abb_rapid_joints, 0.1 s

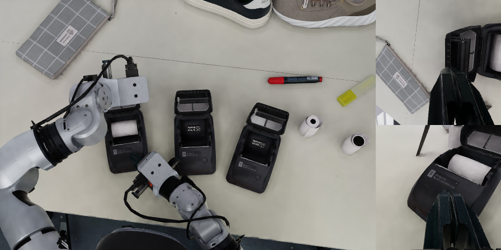R joints -13 -6 37 -13 6 30 13, 261 104 43, 52 81 -27, 84 -55 -1, 0. L joints -79 58 -62 -6 -5 64 -58, 375 155 134, 50 -4 -87, -85 -23 -48, 0. Camera 55 -44 915, 32 5 -95, 14 -99 0
T_ROB_R: MoveAbsJ [-13.1,-5.9,37.3,-13.3,6.0,30.5,12.7], vmax, fine, tool0;
T_ROB_R: g_MoveTo 0.0;
T_ROB_L: MoveAbsJ [-79.3,58.2,-62.4,-6.1,-5.2,64.1,-57.7], vmax, fine, tool0;
T_ROB_L: g_MoveTo 0.0;

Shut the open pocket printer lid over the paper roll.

T_ROB_R: MoveAbsJ [-13.0,-6.3,37.2,-12.7,6.2,31.6,13.1], vmax, fine, tool0;
T_ROB_L: MoveAbsJ [-72.4,59.1,-55.9,4.7,-6.1,46.0,-51.4], vmax, fine, tool0;
